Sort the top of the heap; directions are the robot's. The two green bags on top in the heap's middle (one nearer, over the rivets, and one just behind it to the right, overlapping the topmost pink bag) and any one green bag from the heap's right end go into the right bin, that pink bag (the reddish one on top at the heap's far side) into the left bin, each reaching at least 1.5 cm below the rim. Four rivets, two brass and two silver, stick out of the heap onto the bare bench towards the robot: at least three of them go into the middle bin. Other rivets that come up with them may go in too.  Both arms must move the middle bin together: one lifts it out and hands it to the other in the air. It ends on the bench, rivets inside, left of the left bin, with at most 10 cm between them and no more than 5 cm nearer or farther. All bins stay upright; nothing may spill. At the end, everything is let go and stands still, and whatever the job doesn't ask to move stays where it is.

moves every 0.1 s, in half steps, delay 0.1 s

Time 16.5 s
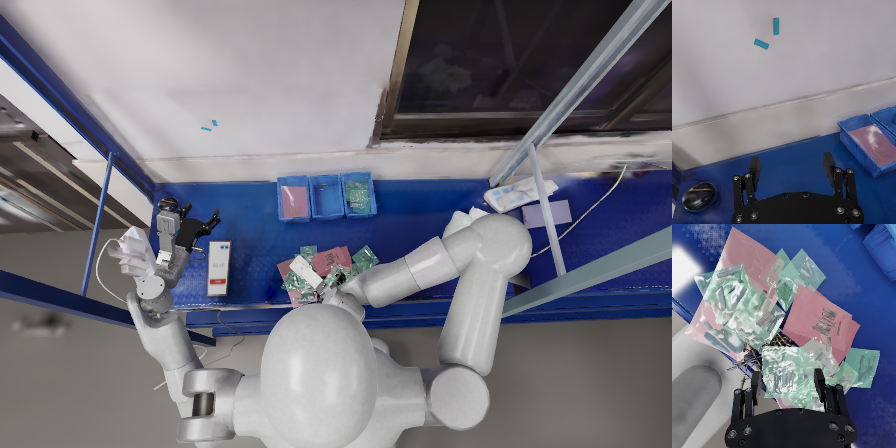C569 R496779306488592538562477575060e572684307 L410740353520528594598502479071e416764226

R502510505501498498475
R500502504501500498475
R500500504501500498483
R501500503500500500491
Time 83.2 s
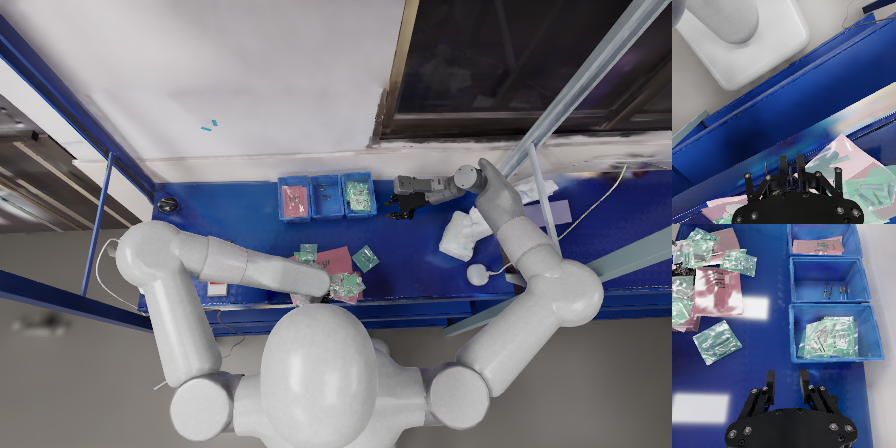C569 R537763360429570500490490599028e604689287 L483789296500600500410500544010e418680302

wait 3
L500504500
L500508500
L502508501
L501508503
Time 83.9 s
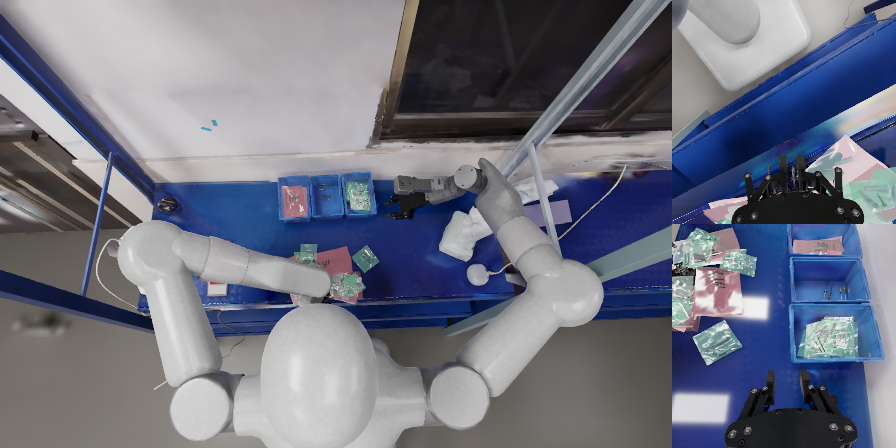C569 R537763360429570500490490599028e604689287 L484790296500600500410500544010e418681302

L499506502502500501490
L499504502502500501490
hold
hold
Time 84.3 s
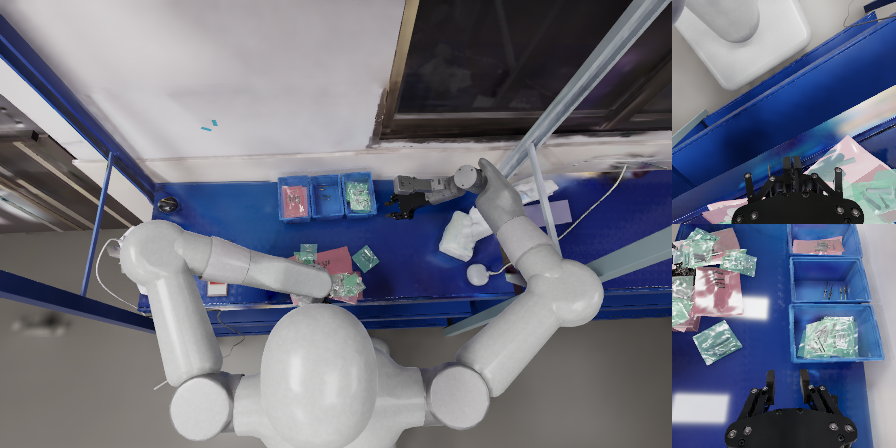C569 R537763360429570500490490599028e604689287 L484791296500600500410500544003e419681302

L500494500
L504488497
L518486491
L531488487
L527460491501500498499
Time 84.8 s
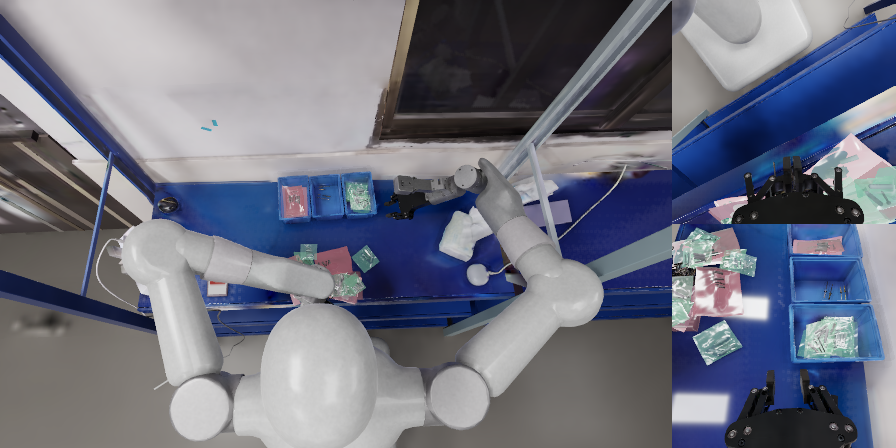C569 R537763360429570500490490599028e604689287 L487789294500600500410500544003e420679302

L516432499499496497499
L510420512500484496499
L504422518501472494499
L501454516503482495499
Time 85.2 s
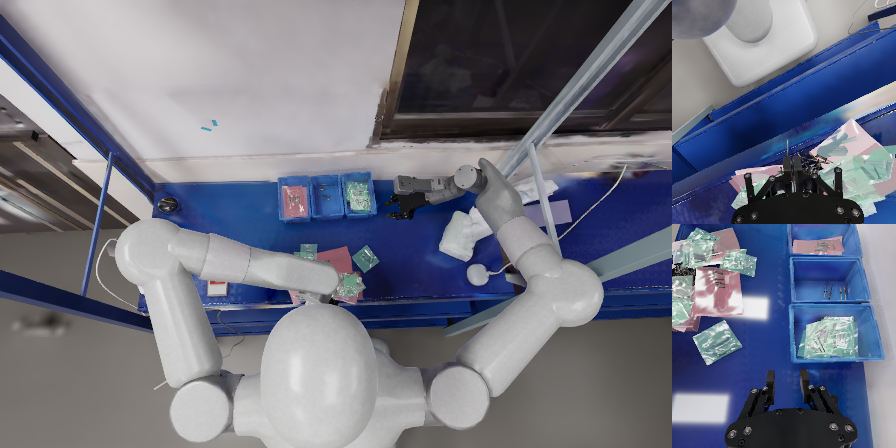C569 R537763360429570500490490599028e604689287 L489775294502600498406502533003e419674300

L500484509
hold
hold
hold
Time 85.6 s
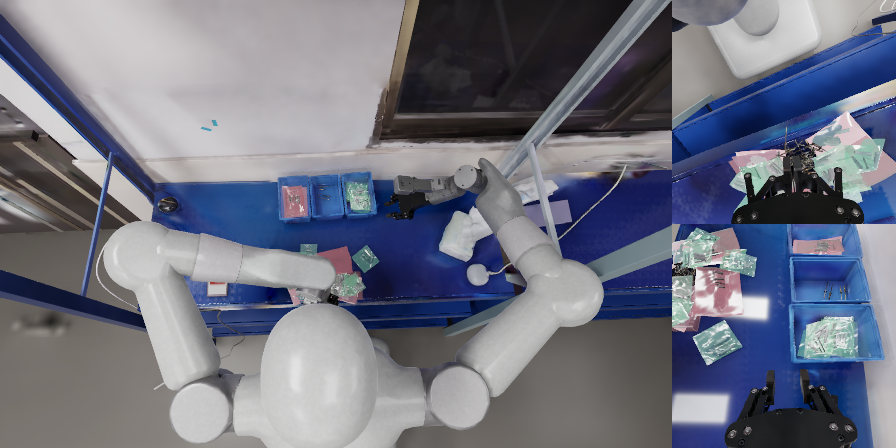C569 R537763360429570500490490599028e604689287 L489773296503600500405503530003e416673298

hold
L503498526499484497499
L503498551496470494499
L501498565497464492499
L500500563497462492499
L501500561497462492499
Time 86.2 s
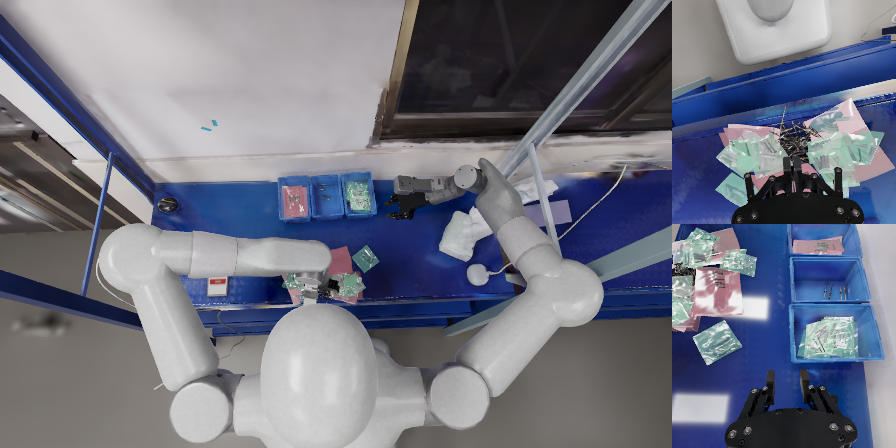C569 R537763360429570500490490599028e604689287 L490772308509600500401509505003e414674298

L501500561496464494499e496502500
L503500562496464494499e498502499
L501500565499464493499
L502500564497464492499
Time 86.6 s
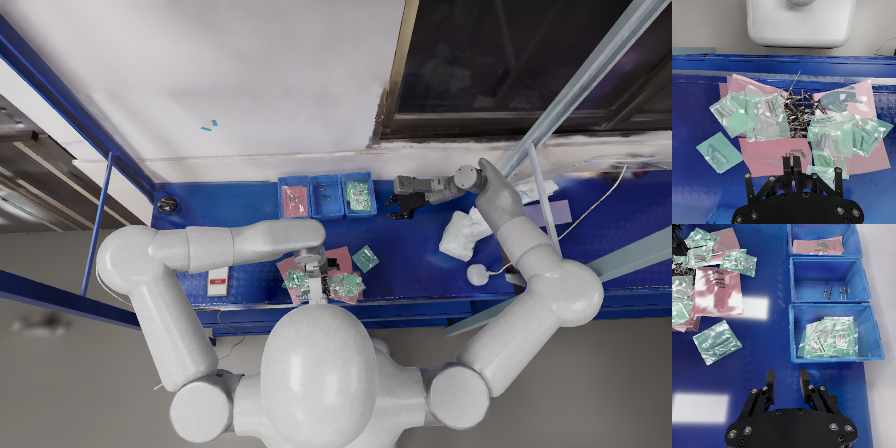C569 R537763360429570500490490599028e604689287 L491772319514599501402513483003e412675298

L501500561496462491499
L502500564497462492499
L502500564497464492499
L503500562497464492499
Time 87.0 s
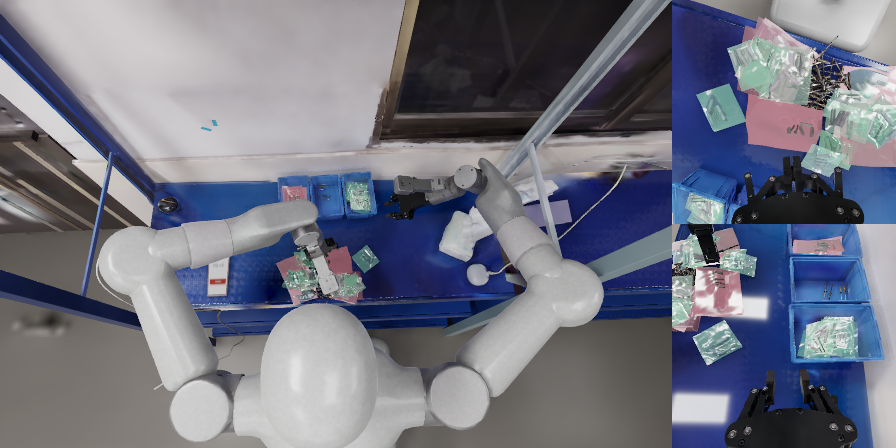C569 R537763360429570500490490599028e604689287 L491772332519598503411518457003e412678299

L503498560497464492499
L505498561497464492499
L504498563497464492499
L504500563497464492499
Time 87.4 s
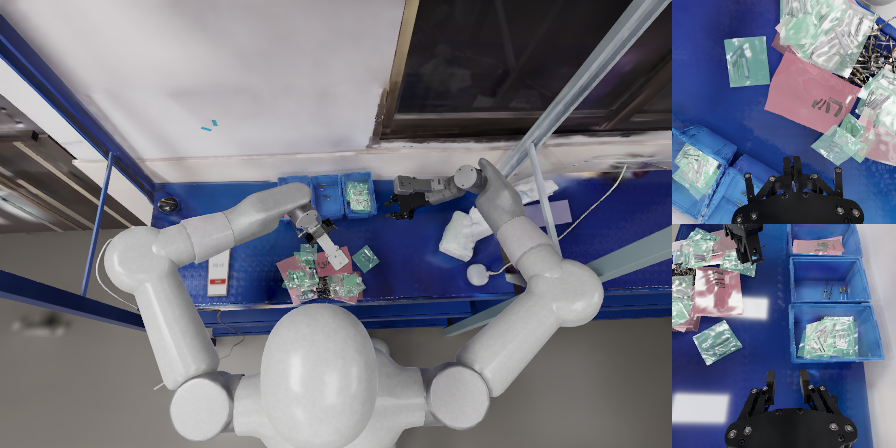C569 R537763360429570500490490599028e604689287 L491771346523597507429522433002e413682300

L504500563497464492499
L503500560497466492499
L503500560497466492499
L505500561497464492499
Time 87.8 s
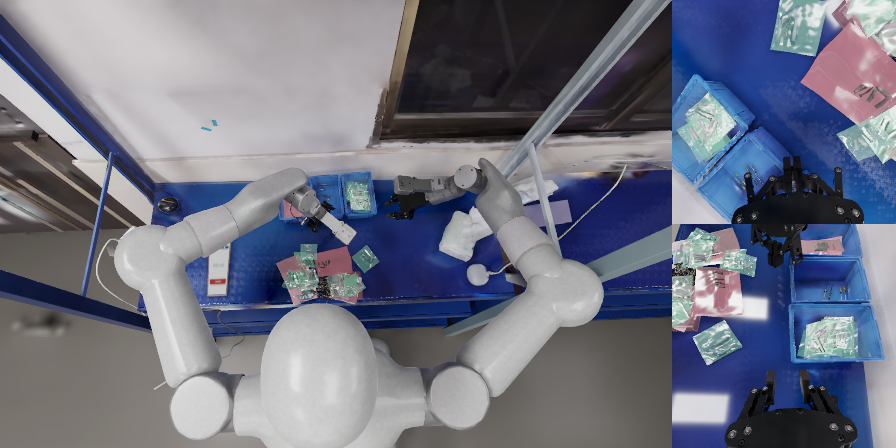C569 R537763360429570500490490599028e604689287 L491771357526596511447524419002e416685302

L505498561497464492499e517532511
L505500561497464492499e519534512
L506502559496464491499
L507512553497468492499
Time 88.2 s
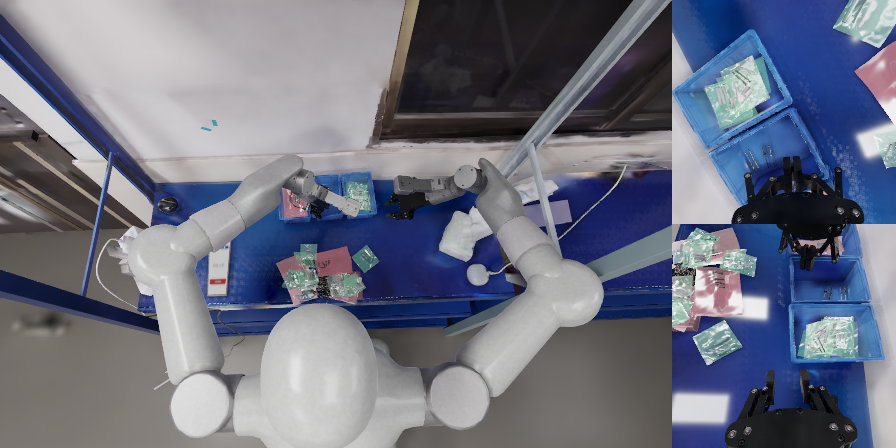C569 R537763360429570500490490599028e604689287 L492771369528595516471524407002e419690304

L506522550497470492499
L504520527497482496499
L505524512
L508530506
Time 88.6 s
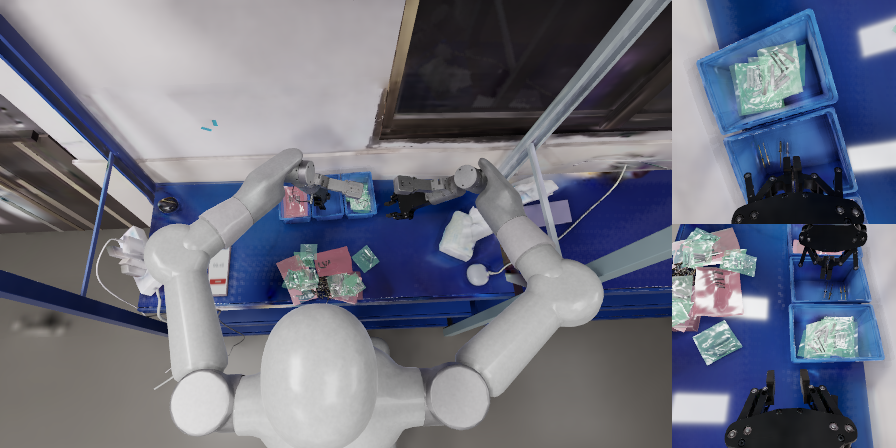C569 R537763360429570500490490599028e604689287 L493775377528594520485524404002e424695305

L506534505
L504530504
L503524504
L501520503
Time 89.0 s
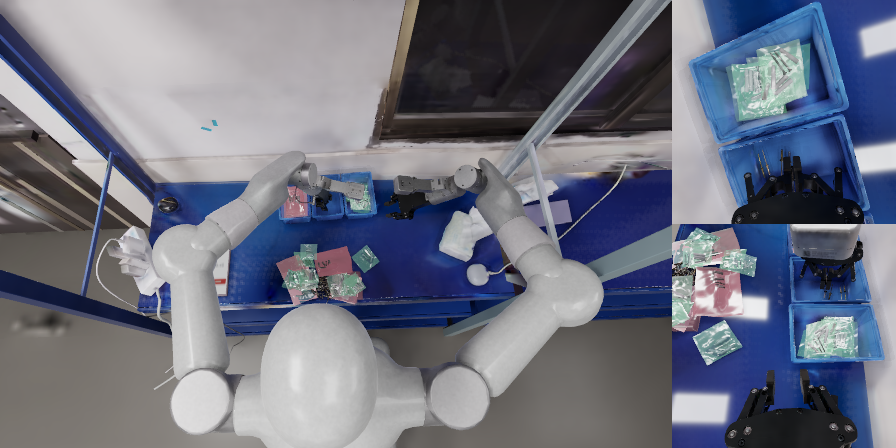C569 R537763360429570500490490599028e604689287 L494780377528594519485524404002e426697306

L501516503
L503516504
L503518504
L502512501
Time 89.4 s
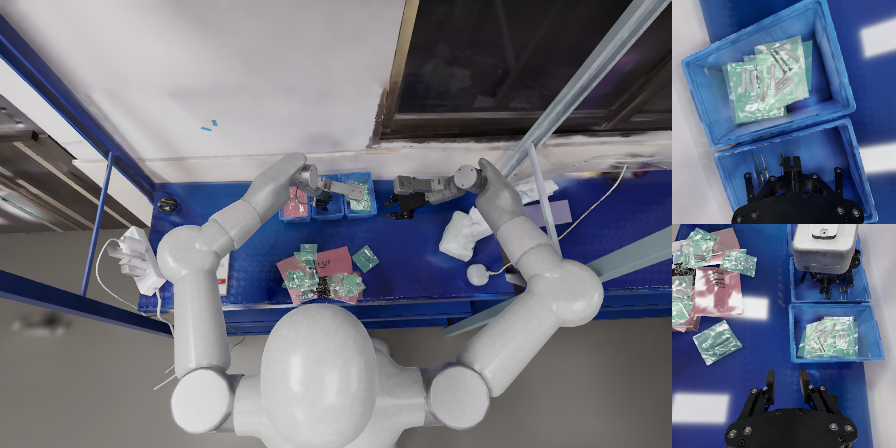C569 R537763360429570500490490599028e604689287 L494783378528594519485524404002e427699306

L500508500500500500515
L500506500500500500515
L501504498500500500512
hold
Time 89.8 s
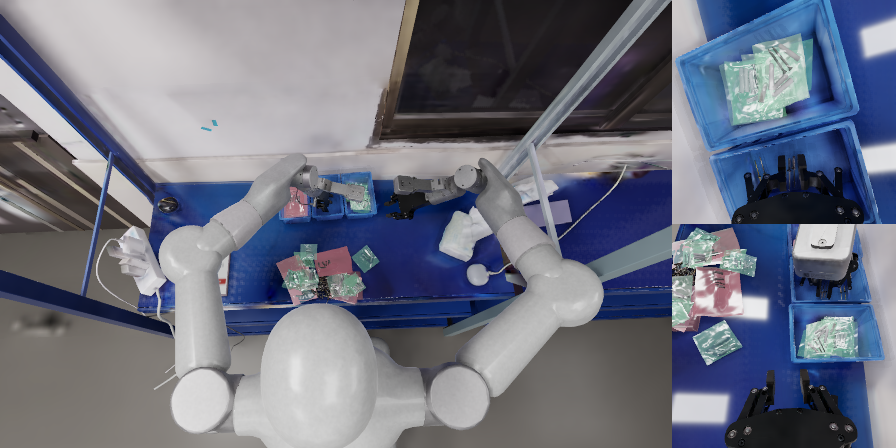C569 R537763360429570500490490599028e604689287 L494784378528594519485524404016e428700306

Le498510499
Le498510499
L504502497
hold
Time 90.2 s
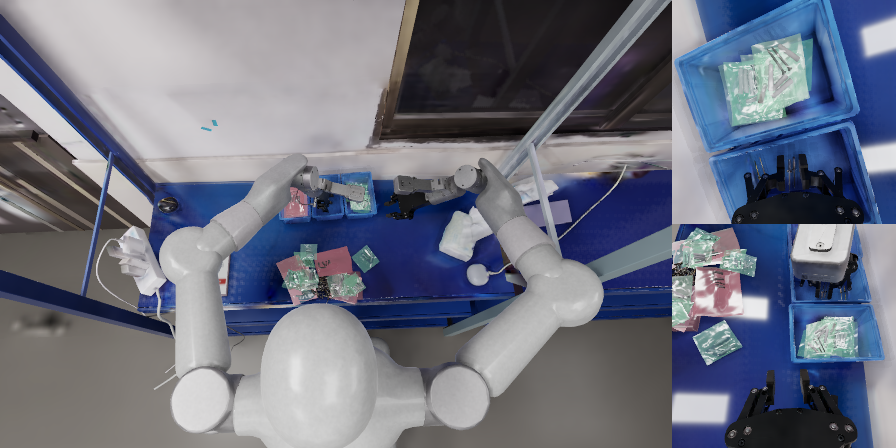C569 R537763360429570500490490599028e604689287 L494784378528594519485524404016e428701306

hold
hold
L495470497
L491442491
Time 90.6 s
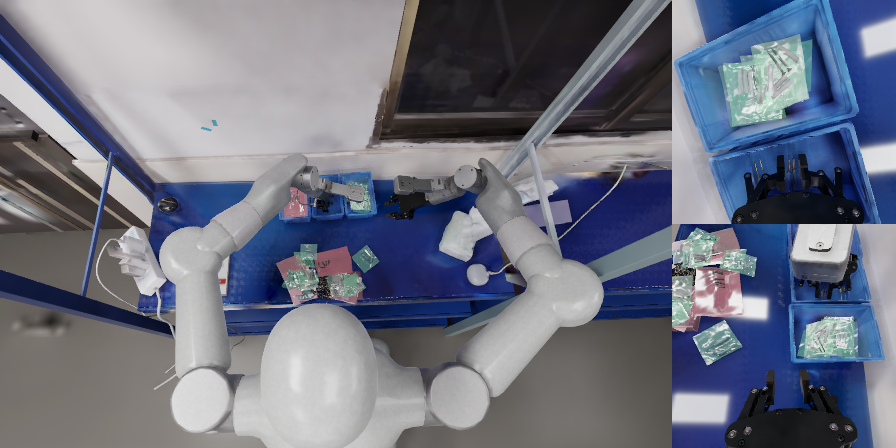C569 R537763360429570500490490599028e604689287 L494781377528594519484524404016e426699305

L491428496
L483438494500492496500
L473446491500482491500
L465462494501474489500
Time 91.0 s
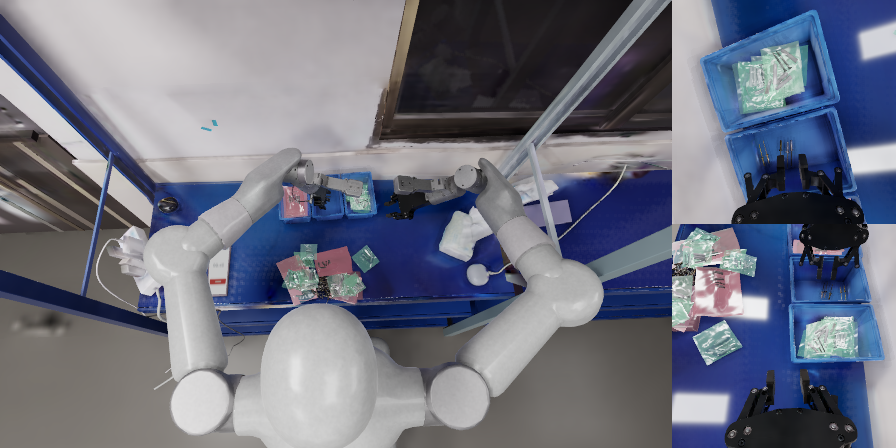C569 R537763360429570500490490599028e604689287 L490771376529593520491524403016e419695304

L466472492502468487500
L465482489500466487500
L463486488500468487500e441532470
L462486490501468485507e445538470
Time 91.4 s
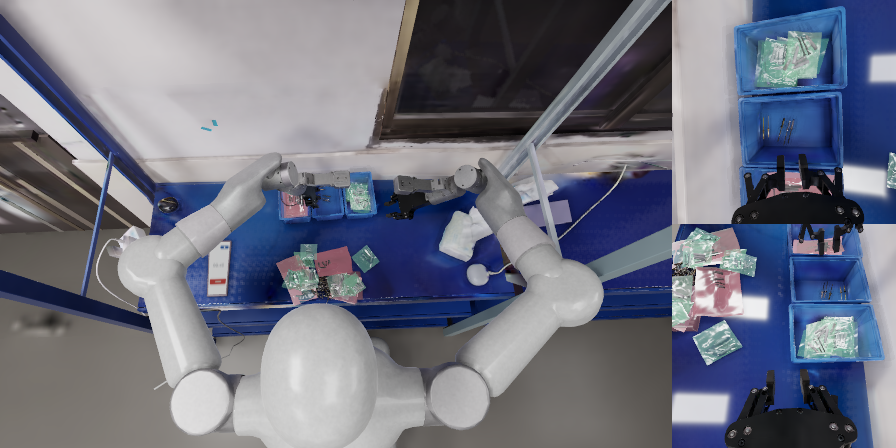C569 R537763360429570500490490599028e604689287 L483766374531591529516524404016e408697299

L465486489501466485507
R470502501 L467488490500470487505
R440506503e479492519 L474490489499474488500
R431506499 L475492492500478491500
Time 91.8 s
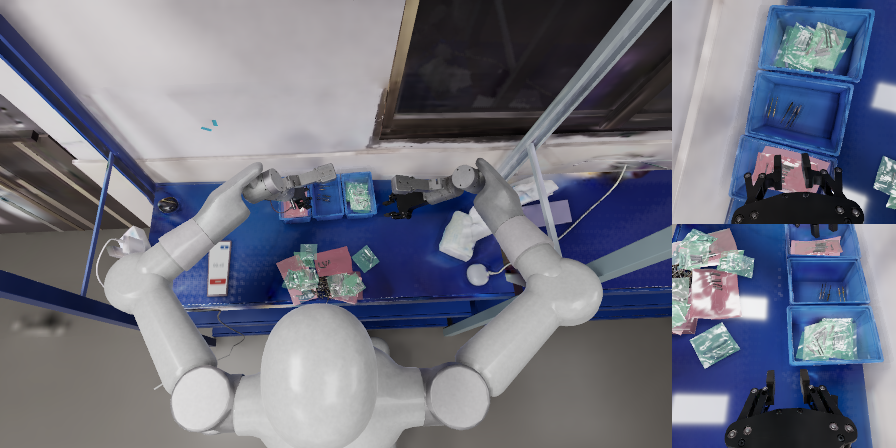C569 R530764361429570500490489599028e602689289 L476763373532587537541522412022e399704293

R433506500 L477492493500478491500
R428506500 L474490494500476491500
R431506499 L477492493500478491500
R432510497 L477492493501478489500e478512478
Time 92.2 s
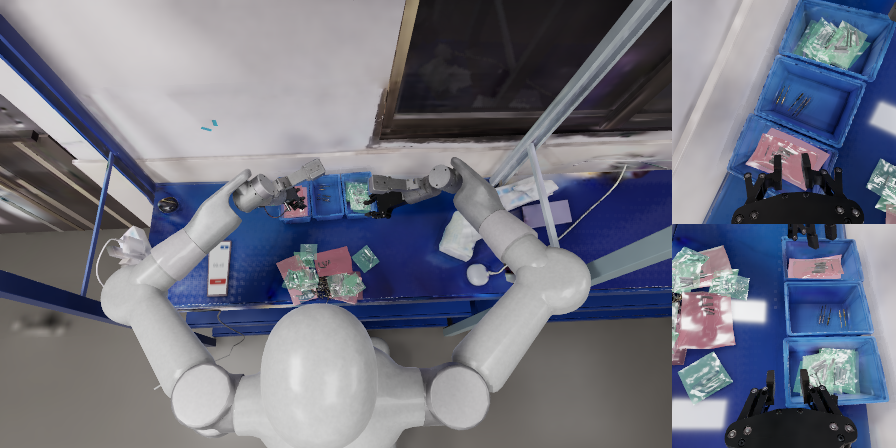C569 R518764362429570500490489599028e598688293 L471762372531585542555520419022e395708289

R428514500 L475492492499476488500e476510477
R432514497 L471490495499478493500
R435520496e473524522 L474490494500478491500
R432528497e470530523 L475492492501476489500
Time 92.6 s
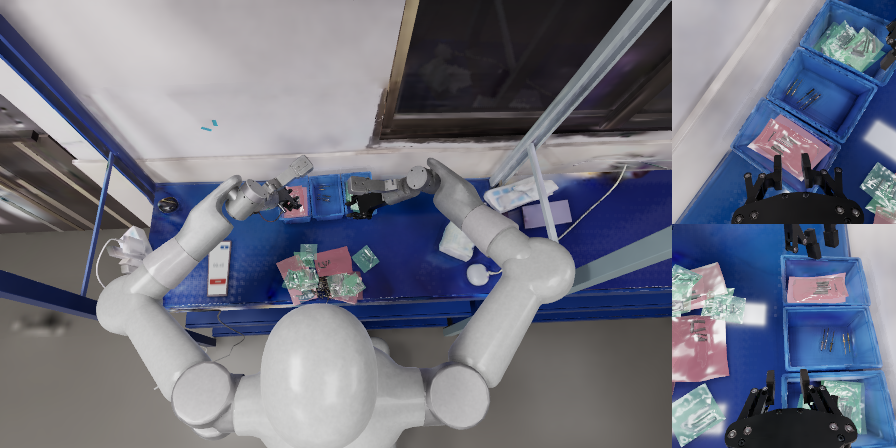C569 R505767362429571501490489599028e592690298 L466760371530583547569515429022e391711285

R437530497 L475494492500478491500e482508478
R464520495 L471492490501476489500e479498476
R489506499 L460484495503470490500
L460486491500466487500
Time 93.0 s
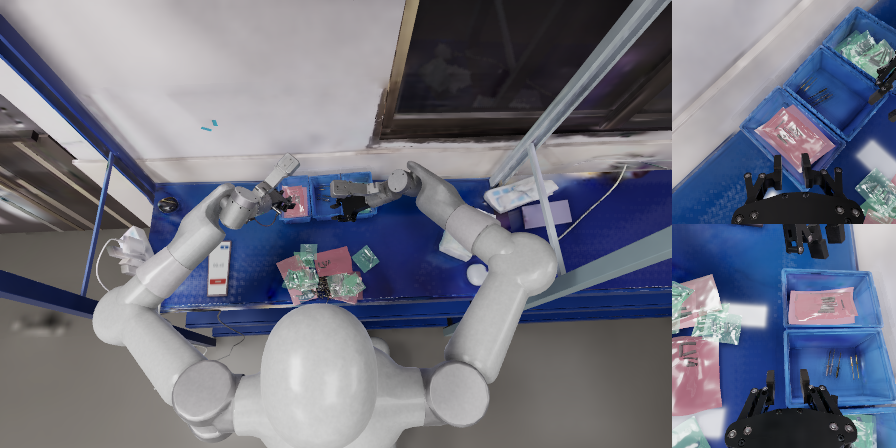C569 R497770362429570500489489599028e588693301 L459757369526581553584509446022e387715279

L462488490500466487500
L460486491500466487507e475484474
L462486492500466487507e473476473
L456484494503466490505
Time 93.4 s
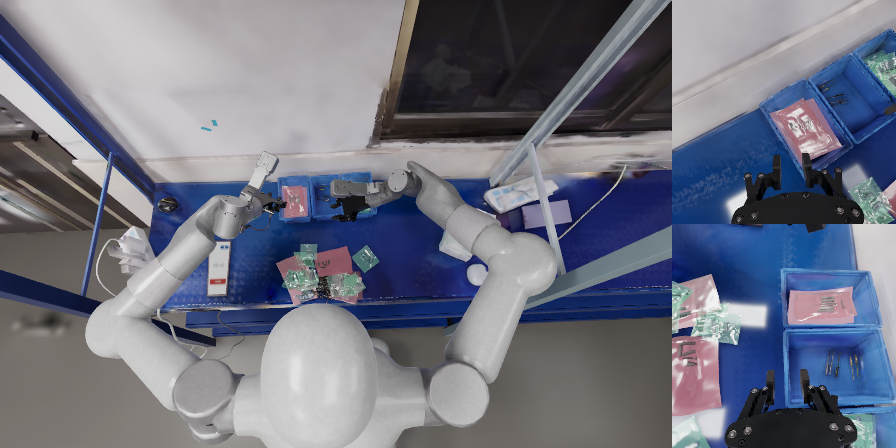C569 R497770362429570500489489599028e588693301 L452755367521579558594500466027e383715274

L460486491502466487500
L477492493499480493500
L480492495501484494500
L479490494502480492500
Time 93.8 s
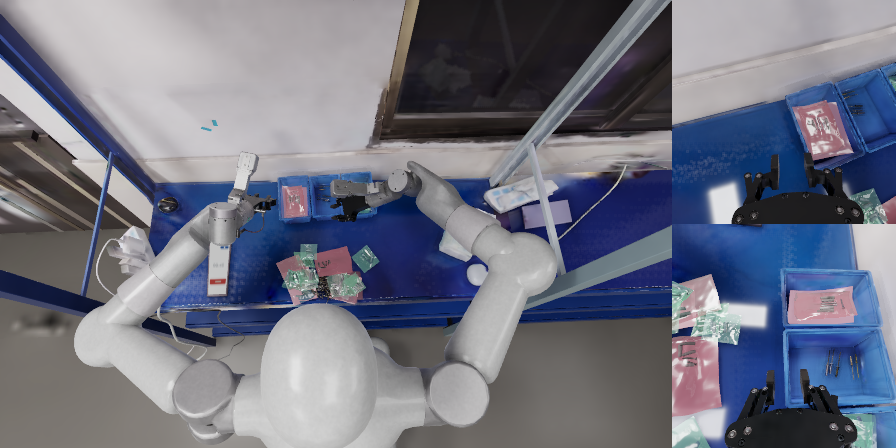C569 R497770362429570500489490599028e588693301 L447753366515577561598494483028e380713270

L474490494501480494500
L486494497500490496500
L489494499500490496500
L487494498500488496500
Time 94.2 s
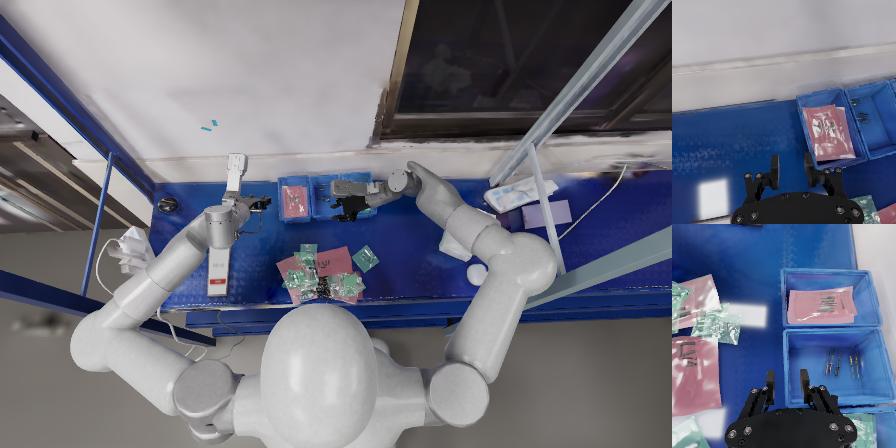C569 R497770362429570500489490599028e588693301 L443752365512577563599490494028e379713269

L486494497500488496500
L486494497500488496500
L486494497502488496500
L490494497502490496500
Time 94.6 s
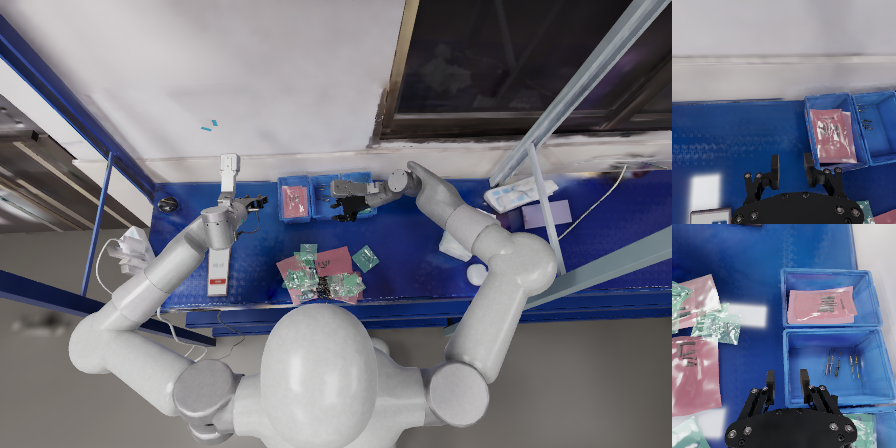C569 R497770362429570500489490599028e588693301 L440751365508576564599487503028e379713268

L495498497e496488496
Le496488498
L497496501
hold
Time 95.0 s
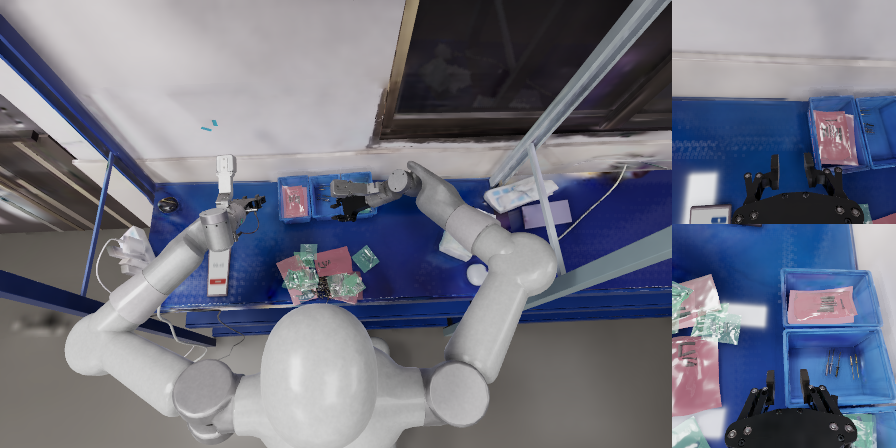C569 R497770362429570500489490599028e587694301 L439751364508576564599486505028e378712267

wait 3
R491514500500500500494
R484526501500502500494
R478534500
R479534501
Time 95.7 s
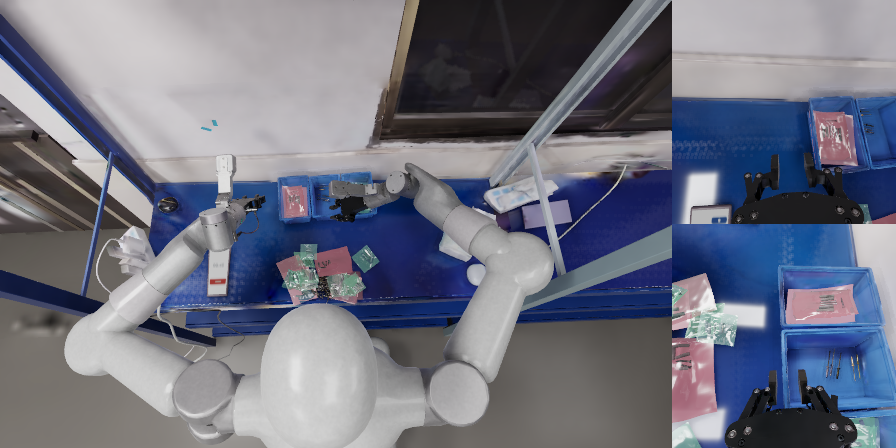C569 R495774363429570501491490599023e586695302 L439750364508576564599486505028e378712267

R485528499499500502491
R490522497500500500491
R495512497500500500480
R496504498500498500485 Le498490499
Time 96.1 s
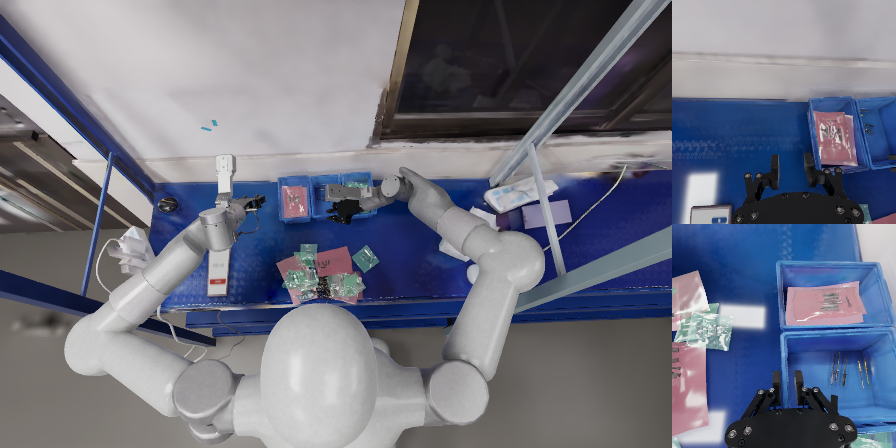C569 R493778363429570501491490599008e584697303 L439750364508576564599486505028e378711267

R499502497502498501493 Le498490499
R499502497502500501493
R499502497500500500493
R500472496
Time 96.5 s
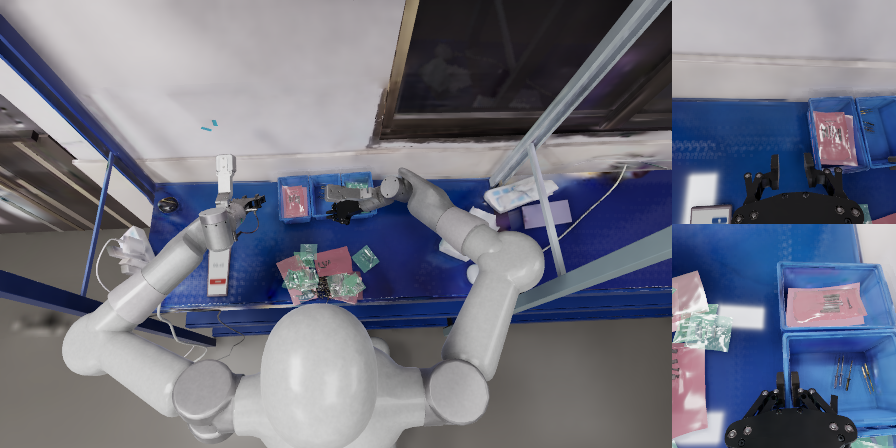C569 R493778363428570501491489599008e585697302 L439750364508576564599486505028e378710267

R501442494
R500442500
R498438504
R495432497
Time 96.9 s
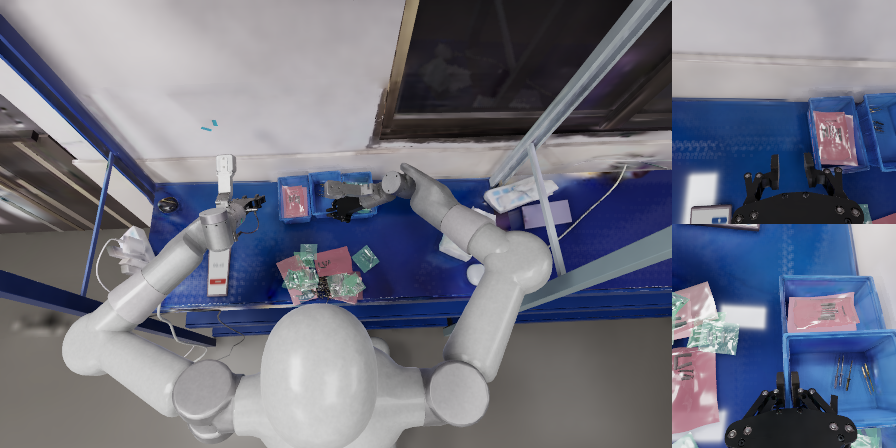C569 R493770361429571500491491599008e586693301 L439750364508576564599486505028e378710267

R495442502e513488491
R470462496e501498498
R445476486
R438480480502500501493
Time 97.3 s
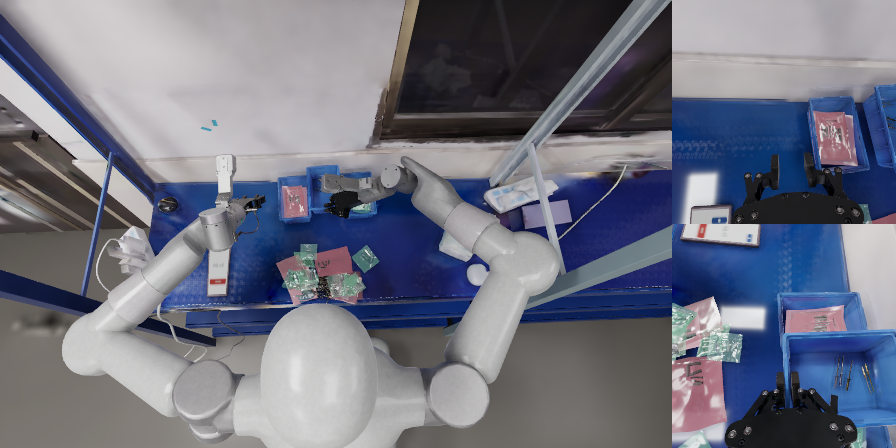C569 R488762360429570501492490599008e587691301 L439750364508576564599486505028e378710267

R435484483 L514502503e504492511
R432490484502502501493 L529504505e512494521
R431492481 L533502505
R455496487 L521502504
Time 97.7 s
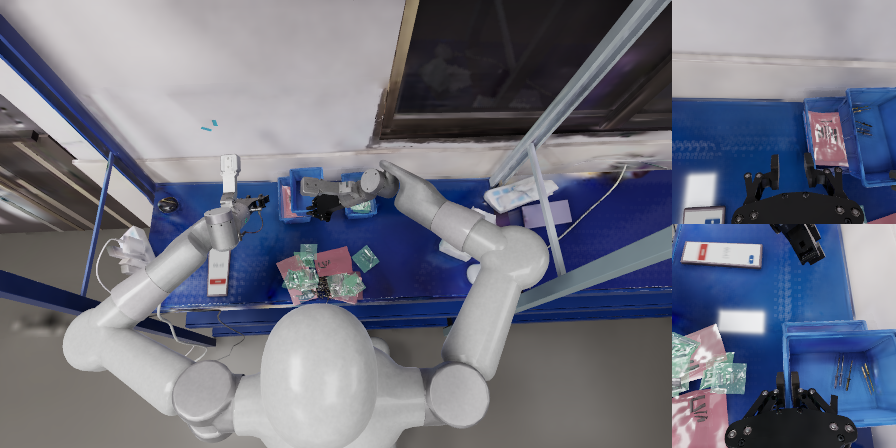C569 R476760357429570503493489599008e582691304 L443751365508576564599486505028e379710270

R464498491e486514506 L516502504
R466496492500502500493e486514506 L516502504
R465496489 L518502505
R471498490 L513502504
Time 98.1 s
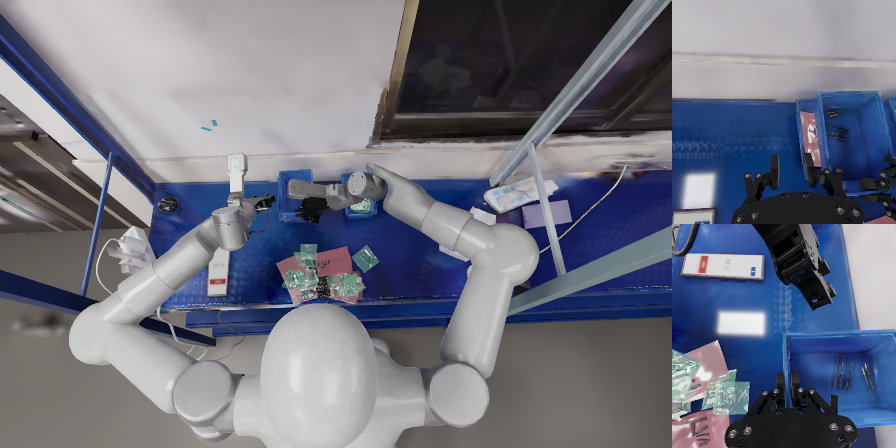C569 R470759356429570503494490599008e579692305 L447751365508576564599486505028e381710272

R474498494 L510500503
R479498494 L508500502e501486507
R482496495 L507500504e501484507
R484496496 L505500503
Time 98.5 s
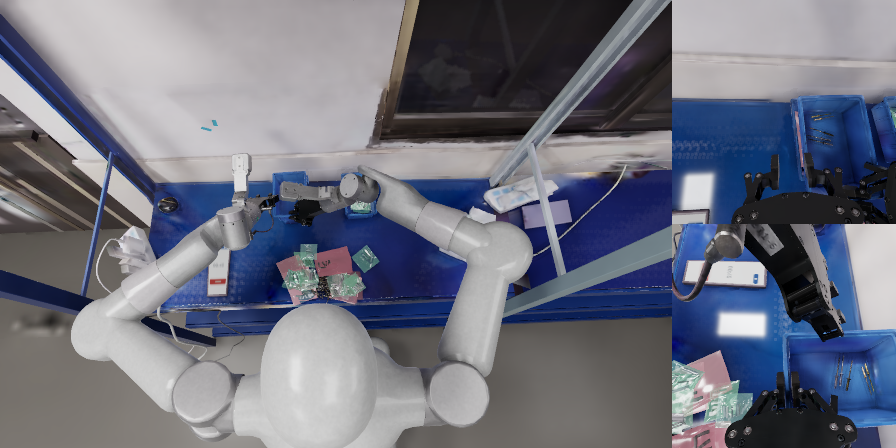C569 R466759354429570503494490599008e576693306 L448751366508576564599486505028e382710274

R481496497 L505500503
R483498498 L508502502
R490498497 L504500502
R496498500
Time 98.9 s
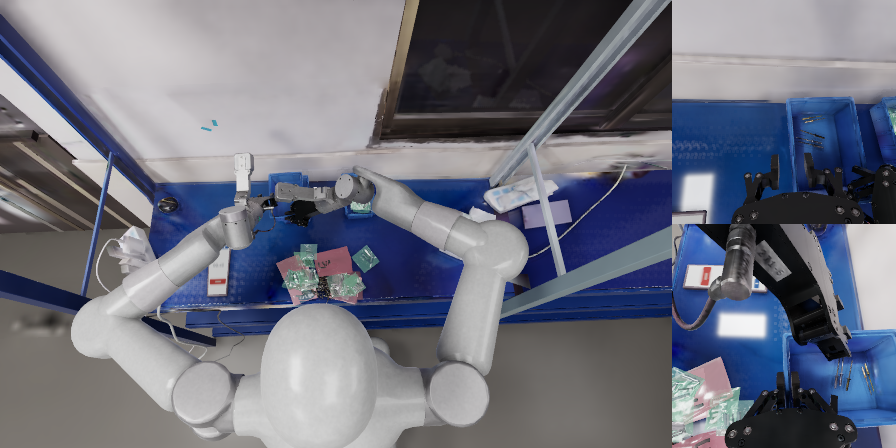C569 R463759354429570503494490599008e575693307 L450751366508576564599486505028e382709275

hold
R498496499
R498496499
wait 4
L504514511500498500494
L505524516500498500494
L506530514
L504526511500498500500
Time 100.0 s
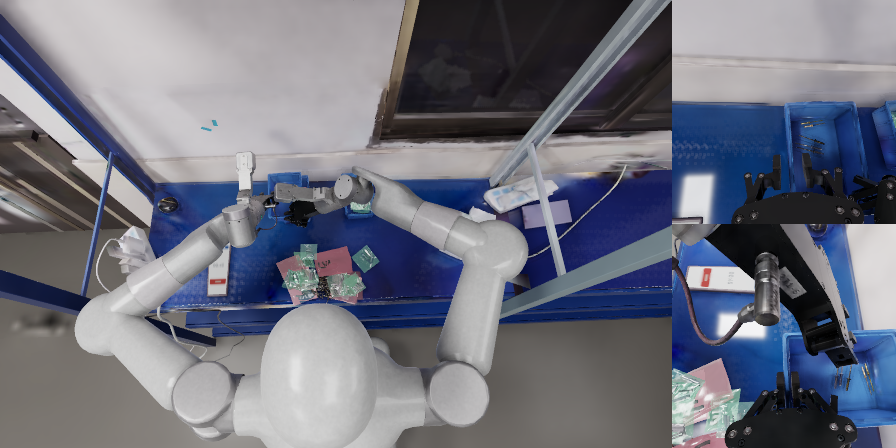C569 R463759354429570503494489599008e575693307 L450754369507576565599486506023e384710277

L504520511
L505518507
L503516508
L503512504e502490505
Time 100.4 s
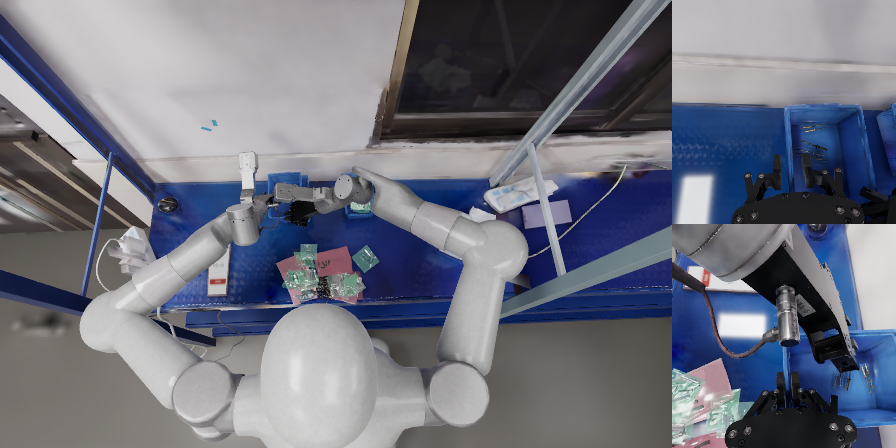C569 R463759354429570503494489599008e575693307 L451758371506576565599486507023e385711278

L501510503498498499492e502488505
L501508507500498500492
L501510507500500500494
L501506503500500500484
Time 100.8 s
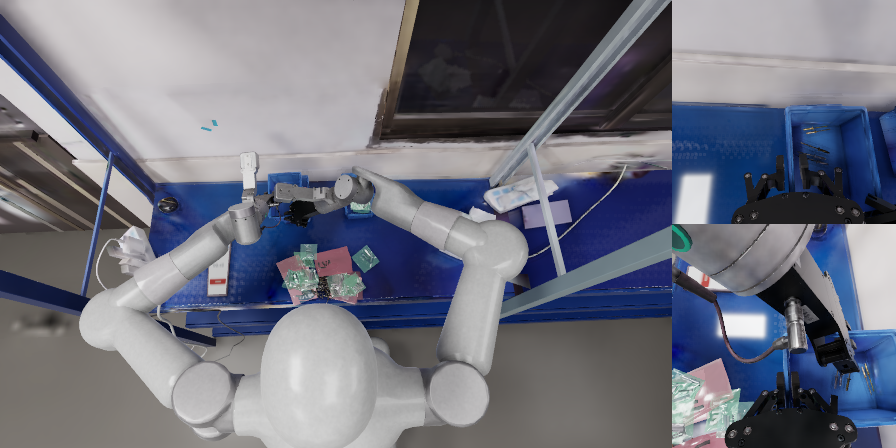C569 R463759354429570503494489599008e575693307 L451759372506576565599486507012e385710279

L498504499500500500485
L501504498500500500492
L504502497500500500495
L503502499500500500495
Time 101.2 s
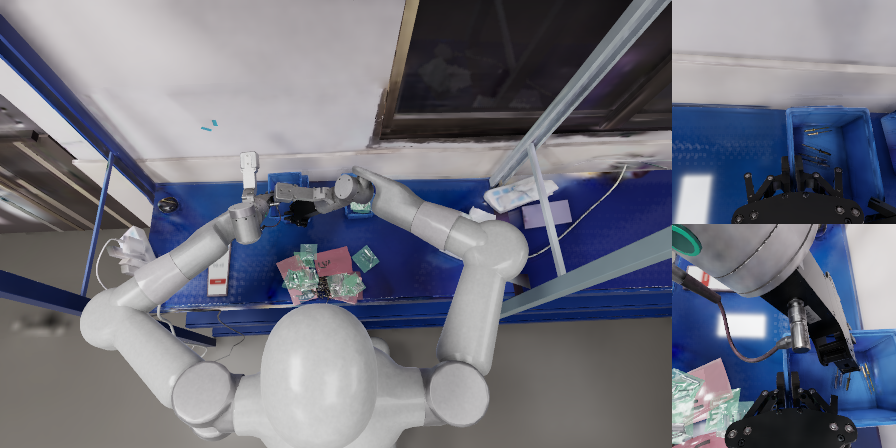C569 R463759354429570503494489599008e575693307 L451759372506576565599486508006e385710279

L503502499498502499495
hold
hold
hold
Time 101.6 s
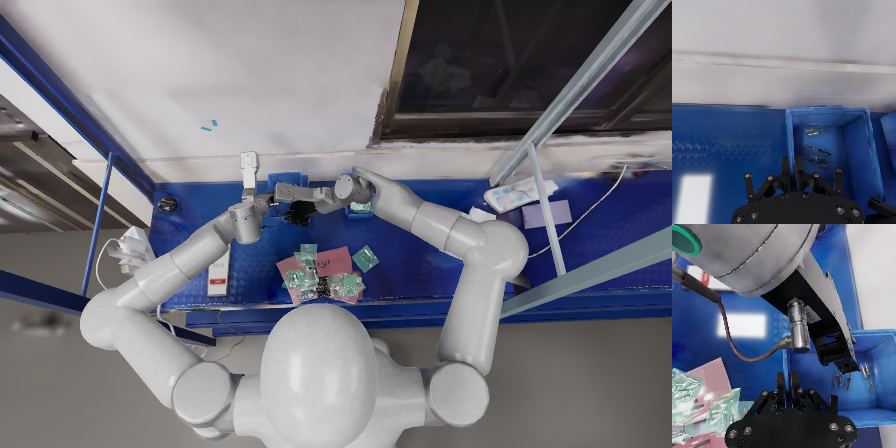C569 R463759354429570503494489599008e575693307 L451760372506576564599486507006e385710279

hold
R500500500500502500517
R500500500500502500517
R500500500500500500514
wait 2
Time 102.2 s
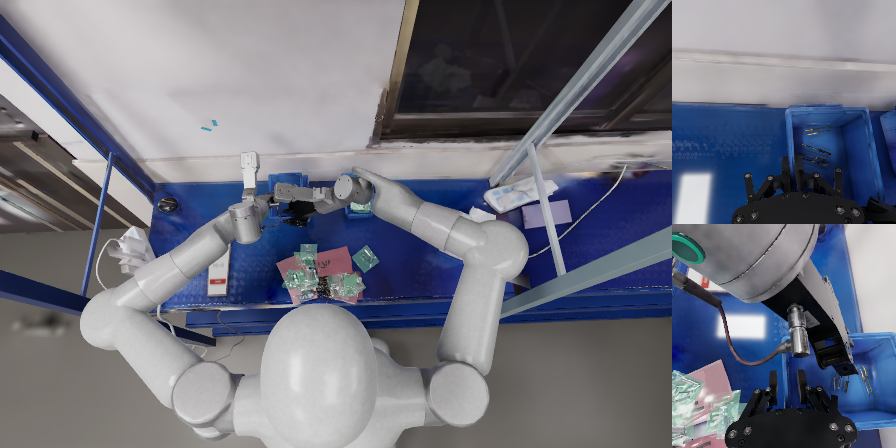C569 R463759354429570503494489599023e576692306 L451760372507577564599486507006e385710279

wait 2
R523482498
R546462498
R553454502
R557460502 L470500501
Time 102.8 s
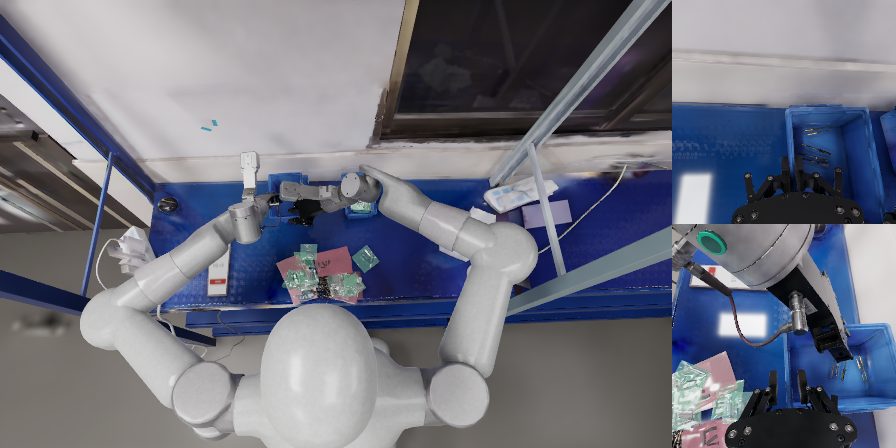C569 R470754353429570503494489599023e580690304 L451760372506576564599486507006e384710278

R562464497 L441502502502498501495
R563466500 L422502503
R564468498 L425502503500496500495
R564468497e550500467 L422500503
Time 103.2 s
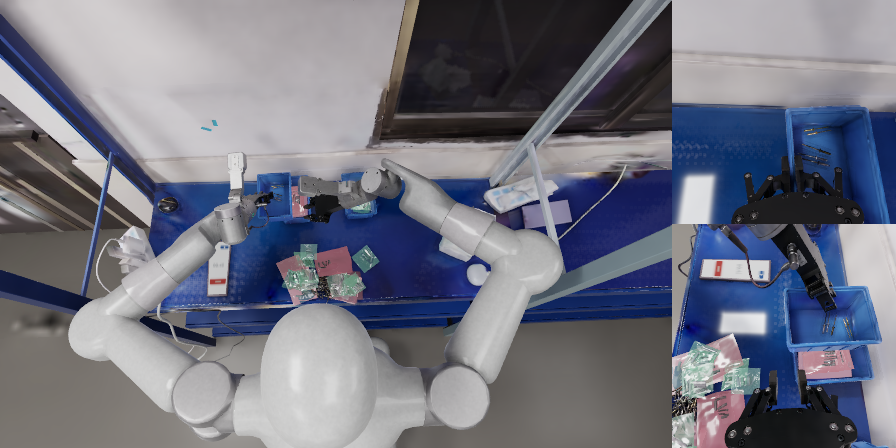C569 R482747352429570503494490599023e589687299 L439760372506576565599486507006e380709272

R564470498e547504468 L424500504
R536482500 L429516503500496500495
R513496502 L434534503
L442540500
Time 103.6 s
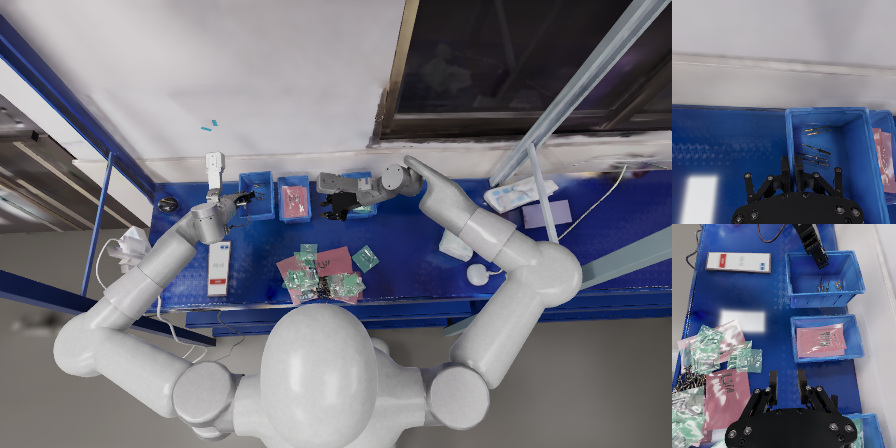C569 R490744352429570504495489599023e595687295 L425764373506575565599485508006e376708266

L465546498
L485546499
L495546497
L496538498
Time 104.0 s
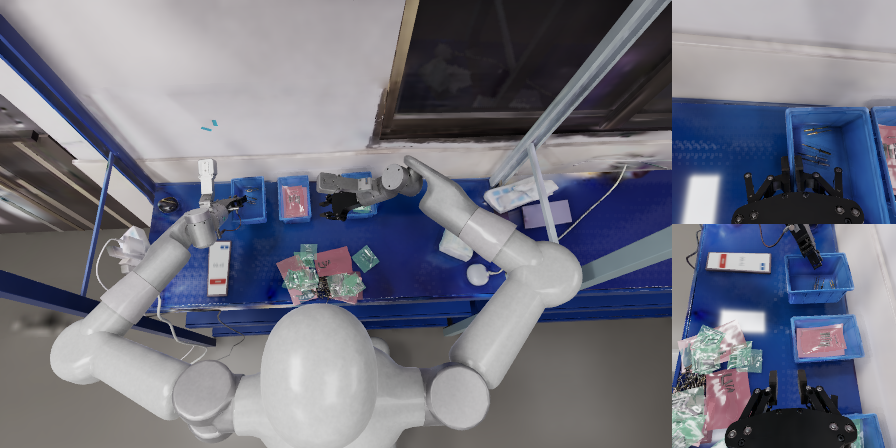C569 R490744352429570504494489599023e595687295 L421771373505576565599486509006e376709264

L498530499e504520500
L498524499e504518500
L498518499
L497514501
